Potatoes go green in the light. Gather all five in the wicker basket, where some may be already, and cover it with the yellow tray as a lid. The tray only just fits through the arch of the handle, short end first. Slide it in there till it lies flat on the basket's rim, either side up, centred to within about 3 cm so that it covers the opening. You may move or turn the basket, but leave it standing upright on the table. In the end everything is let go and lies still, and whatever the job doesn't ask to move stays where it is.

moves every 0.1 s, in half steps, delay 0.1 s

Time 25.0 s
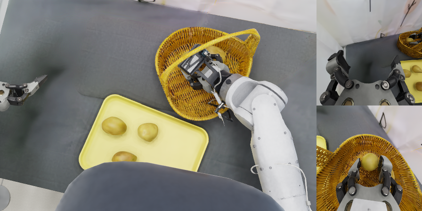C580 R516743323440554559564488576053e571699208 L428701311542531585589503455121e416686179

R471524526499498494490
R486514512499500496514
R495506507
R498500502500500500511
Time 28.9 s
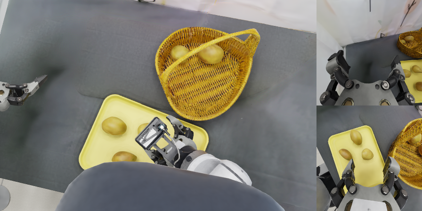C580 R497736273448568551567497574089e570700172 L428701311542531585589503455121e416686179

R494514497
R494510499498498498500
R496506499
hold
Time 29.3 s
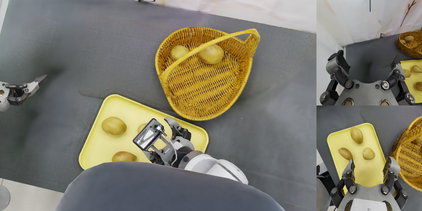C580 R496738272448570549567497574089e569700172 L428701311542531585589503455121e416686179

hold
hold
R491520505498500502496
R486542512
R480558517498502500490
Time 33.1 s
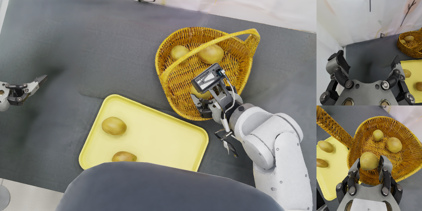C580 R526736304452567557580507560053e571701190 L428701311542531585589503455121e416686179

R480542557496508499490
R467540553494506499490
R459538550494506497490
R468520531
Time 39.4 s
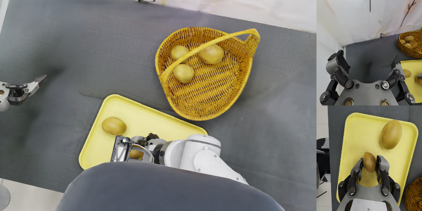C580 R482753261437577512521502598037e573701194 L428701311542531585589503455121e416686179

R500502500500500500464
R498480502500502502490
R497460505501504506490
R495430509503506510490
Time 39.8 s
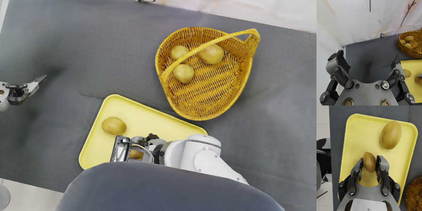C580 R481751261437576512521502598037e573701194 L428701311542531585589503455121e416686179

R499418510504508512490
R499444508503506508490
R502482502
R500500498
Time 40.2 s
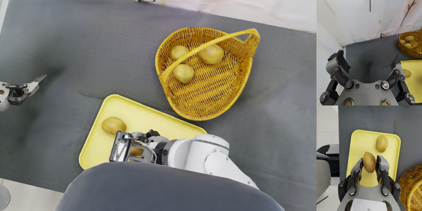C580 R481739263433573516525502597037e574701192 L428701311542531585589503455121e416686179

hold
hold
R515492518500512500490
R531484534500524500490
R544472542500532500490
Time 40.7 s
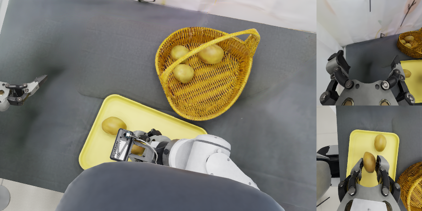C580 R484738266435573522534502594037e574701191 L428701311542531585589503455121e416686179

R550466541500536500490
R532476526502522502490
R533478522502522502490
R547472530500532502490
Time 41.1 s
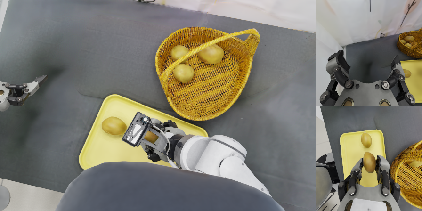C580 R492733273440572534552502586037e574700188 L428701311542531585589503455121e416686179

R536476523500522502490
R537480521500520502490
R550476527500530502490
R542478524500524500490
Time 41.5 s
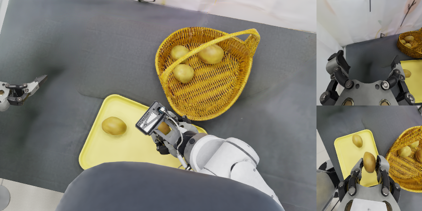C580 R499728279446572544565503576037e574700185 L428701311542531585589503455121e416686179

R543488522500520500490
R555492531498524500490
R561492534500524500490
R558504536498518498490
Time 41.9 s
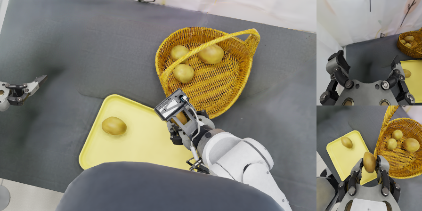C580 R509726284454572552577503564037e575700183 L428701311542531585589503455121e416686179

R558514538497516496490
R563520544497516494490
R540512529497510496490
R537518531497504494490
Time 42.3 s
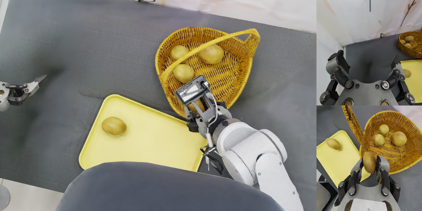C580 R521728292462574555584503555037e575700186 L428701311542531585589503455121e416686179

R540526541495500493490
R551532549495502491490
R533518534497502494490
R525522535497496492490
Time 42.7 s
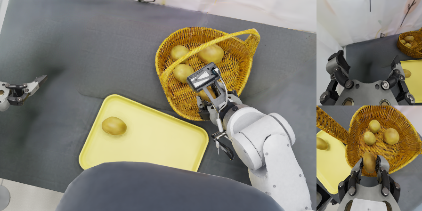C580 R529734299466578553584500554037e577699192 L428701311542531585589503455121e416686179

R526532545494490489490
R536540554494488487490
R523522537497492492490
R518524540495490491490
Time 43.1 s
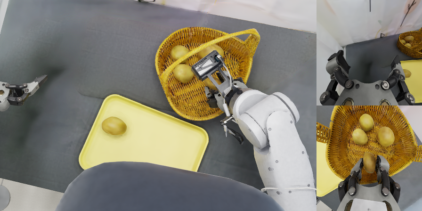C580 R535741307469583547580496559037e578698202 L428701311542531585589503455121e416686179

R515534548494482487490
R514524541496488488490
R508512531497492492490
R504514526497488492490
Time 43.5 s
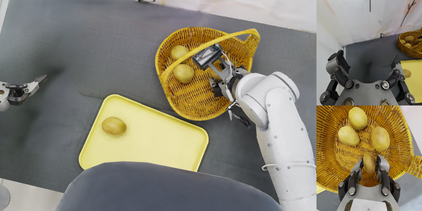C580 R537747314471586542574492567037e578696211 L428701311542531585589503455121e416686179

R503512520497492494514
R499504510
R496498503500500500511
R498496500
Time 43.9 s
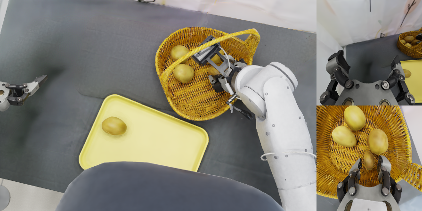C580 R538748316472588540572491569048e577695214 L428701311542531585589503455121e416686179

R490484489503506506500
R485474476506512511500
R480468458508518515500
R479464450508522517500
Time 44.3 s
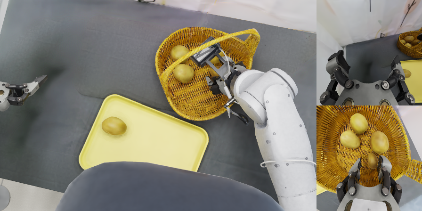C580 R535744313470585544576493564049e577696209 L428701311542531585589503455121e416686179

R474458441509520521500
R471454439511520521500
R482474460506512511500
R494494483
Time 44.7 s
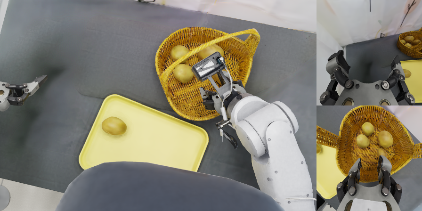C580 R530735303466577554585500552049e577699195 L428701311542531585589503455121e416686179

R504502497
hold
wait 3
R485488478501500504500
R468474456503500506500
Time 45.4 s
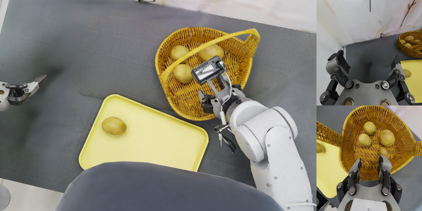C580 R530734301466577555586501552049e576700192 L428701311542531585589503455121e416686179

R466478458501500506500
R460484459501494504505
R450484459503490504505
R441482452503488504500
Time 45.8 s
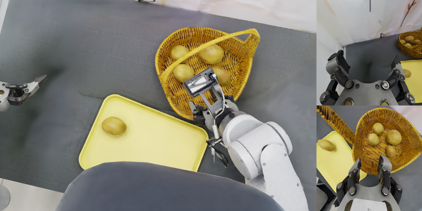C580 R523730294463575555585503553051e576700187 L428701311542531585589503455121e416686179

R459490467500492502500
R456496472502488502511
R443498470502482502511
R428498464502478502507
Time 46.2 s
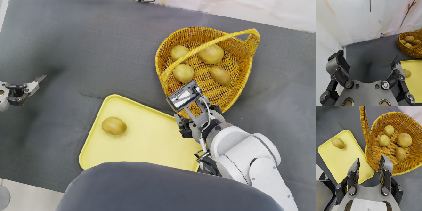C580 R513728287458573553580503560060e575700184 L428701311542531585589503455121e416686179

R452498476502486502500
R449506483502484502514
R437514484502478500514
R425518480502474500509
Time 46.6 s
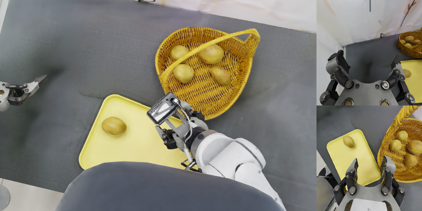C580 R501729281450573547570502571075e573701185 L428701311542531585589503455121e416686179

R450510489502482500500
R453514492502482500508
R443520496502478500508
R436522493500478500506
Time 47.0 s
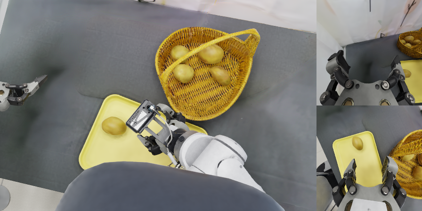C580 R491732279445572541561501580082e571701188 L428701311542531585589503455121e416686179

R451516497500484500500
R459510498502486500500
R465508499502488500500
R469508498500490500500
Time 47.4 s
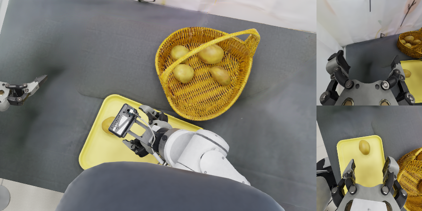C580 R482736277441573535551501586085e568702193 L428701311542531585589503455121e416686179

R474506500500492500500
R478504501502492500500
R480502501502494500500
R484504500500494500500
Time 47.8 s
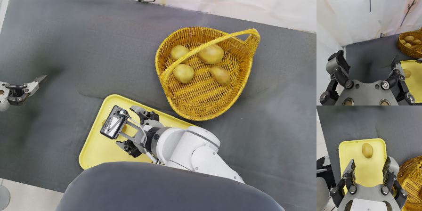C580 R478737277439573531546500589085e566702195 L428701311542531585589503455121e416686179

R482504499
R484504500500494500500
R486502498
R492498501
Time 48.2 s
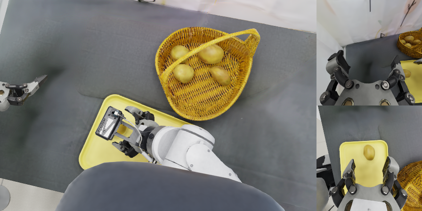C580 R475738276438573529543501590085e564702197 L428701311542531585589503455121e416686179

R494498501
R496498501
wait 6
R491520505502498500495
R481540511502498500495
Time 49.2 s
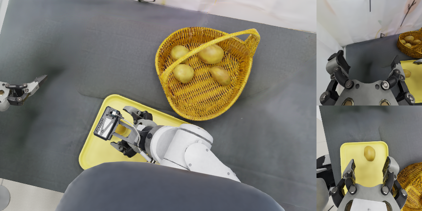C580 R474738277438573529542500591085e564702198 L428701311542531585589503455121e416686179

R475556510498498500489
R471558512498496500492
R475550511500498498490
R479540509500500498494
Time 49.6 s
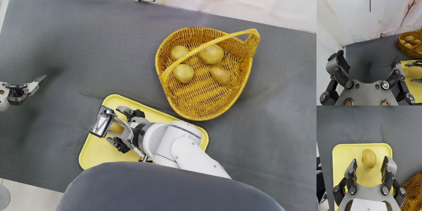C580 R469749279437573528541500591073e561702200 L428701311542531585589503455121e416686179

R486520504500500500460
R496506501500500500460
R500498502500500502460
R500500500500500502460
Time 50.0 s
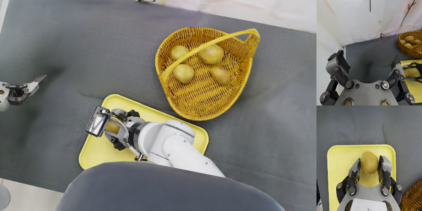C580 R467753280437573528541500591051e559702202 L428701311542531585589503455121e416686179

R502500500500500500460
R502500500500500500460
R500480502500500502490
R496458503503500506490
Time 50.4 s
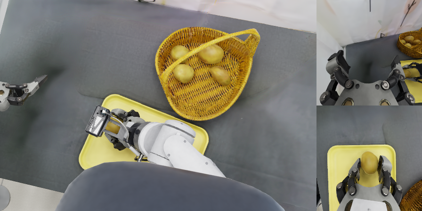C580 R467752280437573528541500591051e559702202 L428701311542531585589503455121e416686179

R493430505505500509490
R490418503504500512490
R494444503503500508490
R498480500
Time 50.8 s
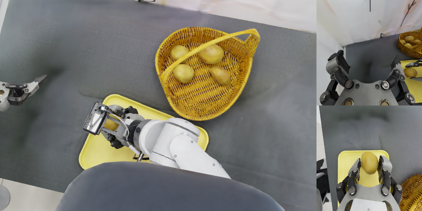C580 R466739280433568530541500591051e559702201 L428701311542531585589503455121e416686179

hold
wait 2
R528488500498510500490
R555474501496520501490
R544478500496516501490
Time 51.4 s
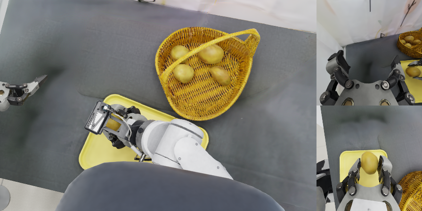C580 R471736281435568533547501588051e561703198 L428701311542531585589503455121e416686179

R544480498496516503490
R559476500496522503490
R571474500496524503490
R569476501494522503490
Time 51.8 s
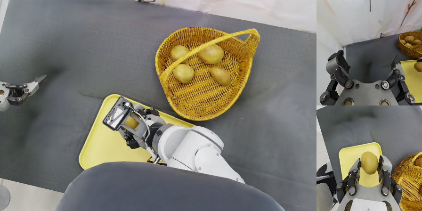C580 R480732281439568539557504582051e565703193 L428701311542531585589503455121e416686179

R571478502494524503490
R572476506496524503490
R572482506496522503490
R572486510496522503490
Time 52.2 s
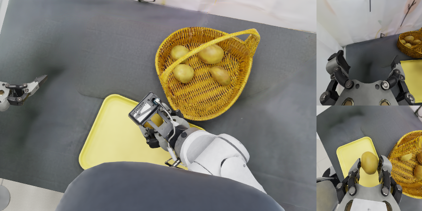C580 R496726282445569547571508570051e570702186 L428701311542531585589503455121e416686179

R572488510496522503490
R571492516496518501490
R574500522494516499490
R572502526494518499490
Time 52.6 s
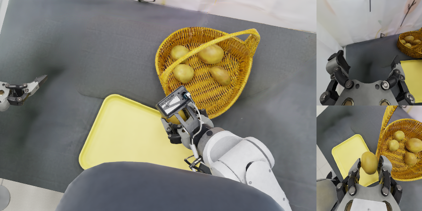C580 R508725285450570551578511561051e573701183 L428701311542531585589503455121e416686179

R567512535495516497490
R560522540494512497490
R558528542491510495490
R545536544491508493490
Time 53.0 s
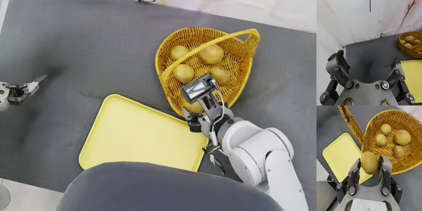C580 R521728292456573552584512553051e574700186 L428701311542531585589503455121e416686179

R529546548489506491490
R517550548489504491490
R502552546488502489490
R492558542486500490490
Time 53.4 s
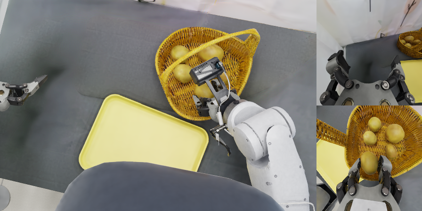C580 R527740301465581547587510548051e573700195 L428701311542531585589503455121e416686179

R487534526491500495490
R491522519495500497490
R490524517495500495490
R491518511495500497514
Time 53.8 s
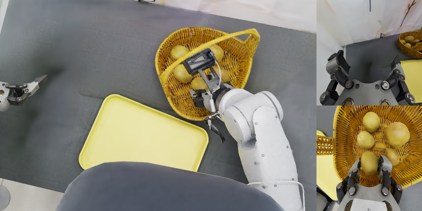C580 R526746305468584543587509548051e570700202 L428701311542531585589503455121e416686179

R493506507
R497498505500500500511
R498496502e511496507
R496478488503504506500e518498485
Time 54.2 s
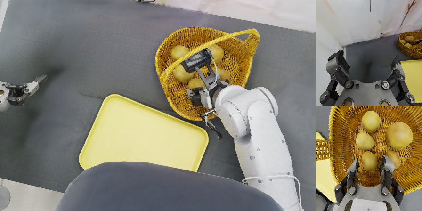C580 R525748306468585542587510547063e570700203 L428701311542531585589503455121e416686179

R501460476507508509500
R502442459510512513500
R501432449512516516500
R502426445511518521488
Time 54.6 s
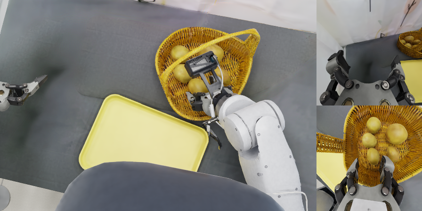C580 R525738301465580549590513542063e572700196 L428701311542531585589503455121e416686179

R502426443511518521488
R509428446509520521468
R507432447505520522474
R506460469502512512484
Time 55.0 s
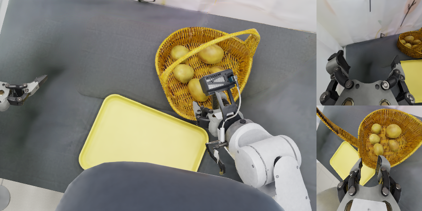C580 R526722291461571559592525531036e573700181 L428701311542531585589503455121e416686179

R502488488
hold
hold
hold
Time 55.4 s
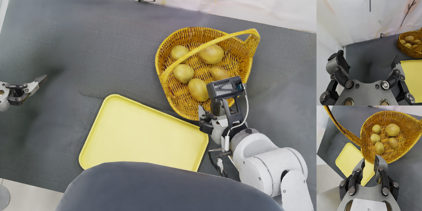C580 R526719288461569561592528528027e572699174 L428701311542531585589503455121e416686179

hold
R498514486495504507500e496498484
R495550450479516521500e487492449
R493590404460532534500e475480409
R493616364447542538500e467466381
R496620343440546537500e467452377
